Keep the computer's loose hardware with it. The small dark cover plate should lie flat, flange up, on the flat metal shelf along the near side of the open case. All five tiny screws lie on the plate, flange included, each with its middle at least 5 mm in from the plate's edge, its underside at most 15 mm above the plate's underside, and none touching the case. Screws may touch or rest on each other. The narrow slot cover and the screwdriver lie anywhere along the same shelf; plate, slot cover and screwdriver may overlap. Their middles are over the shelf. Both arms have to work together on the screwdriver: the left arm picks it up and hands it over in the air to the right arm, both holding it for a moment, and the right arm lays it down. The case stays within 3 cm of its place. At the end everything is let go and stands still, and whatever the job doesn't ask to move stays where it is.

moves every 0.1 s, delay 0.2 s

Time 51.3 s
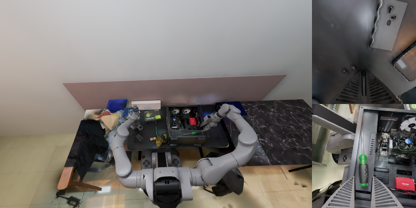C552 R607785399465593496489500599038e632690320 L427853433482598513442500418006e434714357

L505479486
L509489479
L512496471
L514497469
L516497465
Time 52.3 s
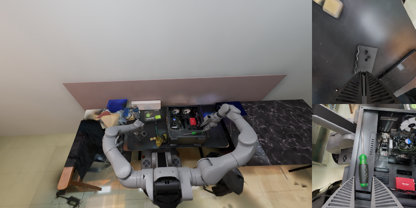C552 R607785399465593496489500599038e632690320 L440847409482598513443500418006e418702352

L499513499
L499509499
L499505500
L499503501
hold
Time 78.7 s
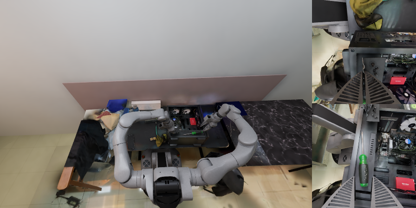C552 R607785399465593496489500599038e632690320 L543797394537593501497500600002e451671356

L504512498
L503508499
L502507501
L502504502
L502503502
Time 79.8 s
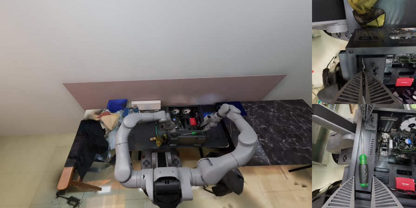C552 R607785399465593496489500599038e632690320 L545803393537593500500500600002e454676357

hold
hold
L500500500500500500514
L500500500500500500510
L500500500500500500508
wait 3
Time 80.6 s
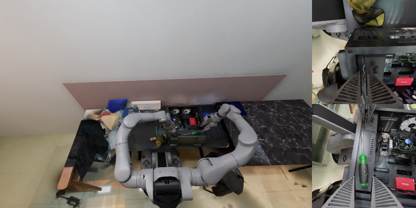C552 R607785399465593496489500599038e632690320 L545803393537593500500500600011e454675357

L500494500
L500488500
L498479500500500500506
L495475498499500500506
L484470504499500500540
L473468509499500500540
L472473512500500500540
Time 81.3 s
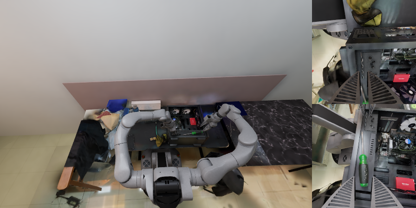C552 R607785399465593496489500599038e632690320 L543794394538593500500500600033e451671355

L478478510500500500532
L487485505500500500528
L493490503500500500514
L496496499500500500505
L498499499
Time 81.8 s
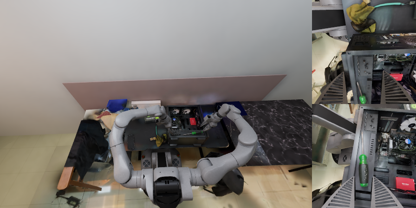C552 R607785399465593496489500599038e632690320 L534785398537593500500500600088e445665352

hold
hold
hold
hold
hold
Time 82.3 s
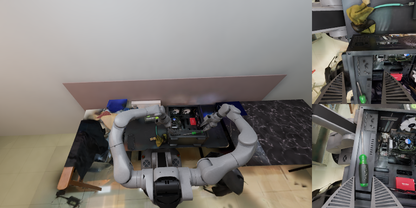C552 R607785399465593496489500599038e632690320 L534785398537593500500500600088e444664352

hold
hold
hold
hold
hold
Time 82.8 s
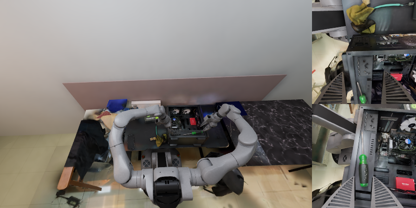C552 R607785399465593496489500599038e632690320 L533785398537593500500500600088e444664352

hold
hold
hold
hold
hold
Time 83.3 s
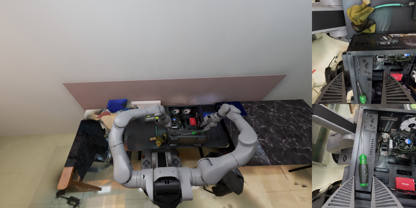C552 R607785399465593496489500599038e632690320 L533785398537593500500500600088e444664352

done
